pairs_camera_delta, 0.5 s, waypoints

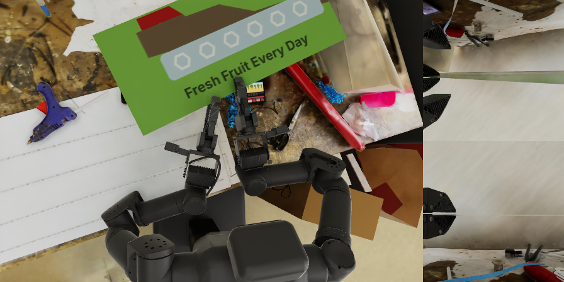R 84 -191 893, -19 -98 3, -14 6 99, 4. L 9 -131 884, 18 -98 6, 16 -3 -99, 66. Camera 1066, 16 -3 -99

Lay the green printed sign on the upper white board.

R: position x=+1 y=-1 z=-11 rotation rx=+1.7 ry=-0.9 rz=+0.0 grip=-4 | L: position x=+6 y=-14 z=-2 rotation rx=+0.2 ry=+0.0 rz=-1.9 grip=-32
